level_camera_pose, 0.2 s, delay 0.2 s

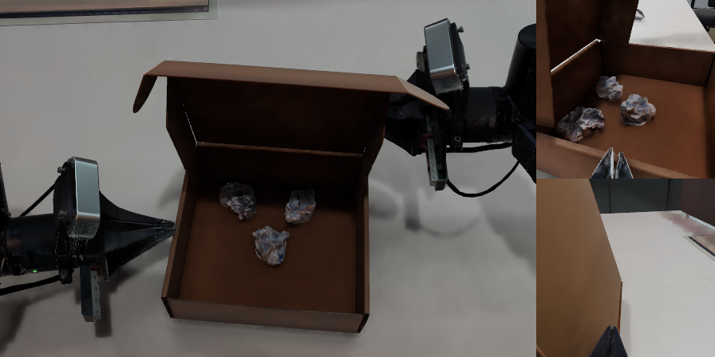R 92 469 371, -100 7 6, 7 3 100, 0. L -110 534 269, 96 16 21, 22 0 -98, 0. Camera 600, 0 85 53, 100 0 0
R523617343400507506507503600000 L473633317596516521522500402000

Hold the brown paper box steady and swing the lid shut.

R521620330405527516517502599000 L473635317596518522523498403000
